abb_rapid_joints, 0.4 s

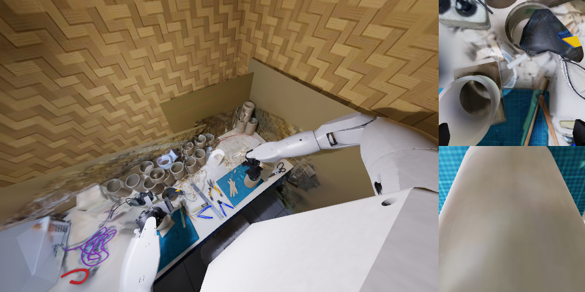R joints -42 -65 94 96 -133 -47 -51, 287 -360 108, -38 -1 -93, 0 -100 1, 14. L joints -9 33 -21 -116 78 54 -59, 442 213 229, 42 0 -91, 0 -100 0, 89. Torso joints -132. Base. Head -35 56. Camera 184 14 944, 46 -33 -82, -58 -81 0
T_ROB_R: MoveAbsJ [-42.5,-65.2,94.3,96.4,-133.4,-47.4,-50.6], vmax, fine, tool0;
T_ROB_R: g_MoveTo 13.6;
T_ROB_L: MoveAbsJ [-8.8,32.6,-20.9,-115.9,77.6,54.1,-59.3], vmax, fine, tool0;
T_ROB_L: g_MoveTo 88.8;
Set_torso [-132.2];
Set_base [0.0,0.0,0.0];
Set_head [-35.2,55.5];

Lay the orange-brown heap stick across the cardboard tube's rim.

T_ROB_R: MoveAbsJ [-42.6,-65.8,94.2,98.1,-132.4,-45.8,-50.6], vmax, fine, tool0;
T_ROB_R: g_MoveTo 14.4;
Set_head [-35.2,55.6];
